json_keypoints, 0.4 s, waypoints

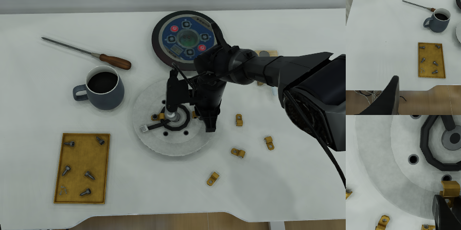R 364 -69 66, 0 1 -100, 100 2 0, 14. L 82 306 354, 75 -2 -66, -1 -100 2, 100. Camera 8 34 863, 41 -4 -91, -5 -100 2
{"right": {"points": [363.6, -70.9, 186.5, 346.5, -69.7, 66.5, 381.0, -68.9, 66.5]}, "left": {"points": [-7.9, 308.1, 433.1, 81.7, 245.9, 355.1, 82.8, 365.6, 352.8]}}

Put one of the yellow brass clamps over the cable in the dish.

{"right": {"points": [373.5, -57.3, 188.5, 363.0, -57.3, 68.5, 383.0, -57.1, 68.4]}}
